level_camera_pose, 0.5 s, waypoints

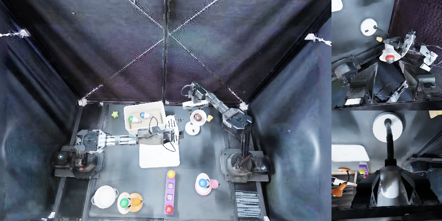R 211 1063 468, 9 81 -59, 99 -1 13, 36. L 114 948 373, 50 67 54, -16 -55 82, 52. Camera 1230, 2 90 44, 100 -3 0
R553766367509581441599499513036 L529737343550567554484445582052

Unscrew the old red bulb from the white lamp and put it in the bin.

R550764364484581444596500472000 L529737344550567554483446583052
